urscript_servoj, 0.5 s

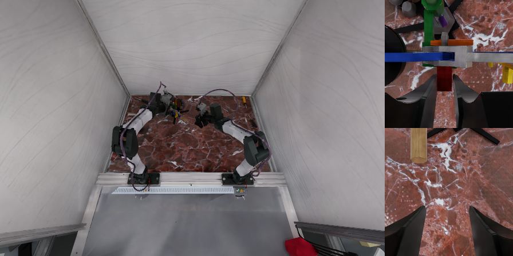R joints 26 93 60 -1 -24 -15, 374 -49 145, 50 71 -51, 82 -57 0, 54. L joints -14 99 77 -23 13 14, 441 176 151, 62 -37 -69, -53 -85 -3, 16. Camera -178 4 964, 51 -1 -86, 0 -100 1
servoj([0.4612, 1.6262, 1.0480, -0.0123, -0.4175, -0.2643]) # right
rq_move(101) # right
servoj([-0.2426, 1.7341, 1.3425, -0.3943, 0.2190, 0.2487]) # left
rq_move(208) # left

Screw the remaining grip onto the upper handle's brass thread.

servoj([0.1964, 1.5908, 0.9023, 0.0975, -0.6948, -0.4097]) # right
rq_move(255) # left
